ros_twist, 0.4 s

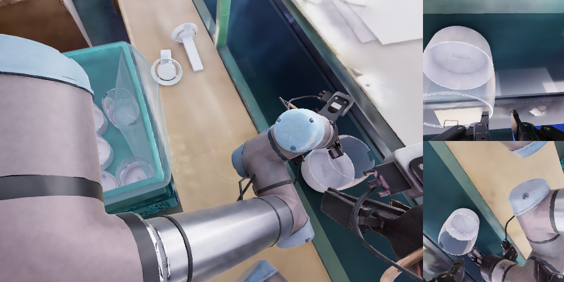R 256 -193 415, 48 -1 -88, -2 100 -2, 87. L 498 -272 199, 46 -58 -67, 82 56 9, 32. Camera 150 31 740, 41 3 -91, 22 -97 6

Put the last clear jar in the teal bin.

right_twist: {linear: {x: 0.000, y: 0.000, z: 0.000}, angular: {x: 0.00, y: 0.00, z: 0.00}}
right_gripper: {position: 0.088}
left_twist: {linear: {x: 0.004, y: -0.001, z: -0.006}, angular: {x: 0.00, y: 0.00, z: 0.00}}
left_gripper: {position: 0.032}
